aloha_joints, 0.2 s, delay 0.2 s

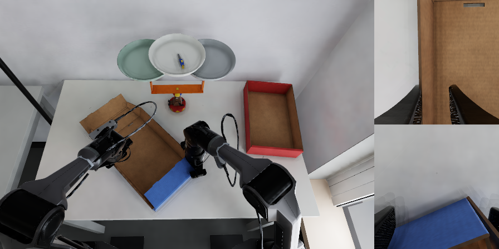R joints 37 119 -83 6 62 108, 289 -40 23, -7 7 -99, -96 -29 5, 93. L joints -24 92 -56 18 52 -77, 290 230 59, 12 22 -97, 70 -71 -7, 29. Camera -3 1 850, 48 -3 -87, 1 -100 3
[-0.414, 1.603, -0.971, 0.306, 0.915, -1.346, 0.31, 0.643, 2.084, -1.454, 0.107, 1.086, 1.881, 0.99]

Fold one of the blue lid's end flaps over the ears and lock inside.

[-0.423, 1.527, -0.998, 0.307, 1.011, -1.322, 0.35, 0.642, 2.080, -1.458, 0.089, 1.041, 1.897, 1.00]
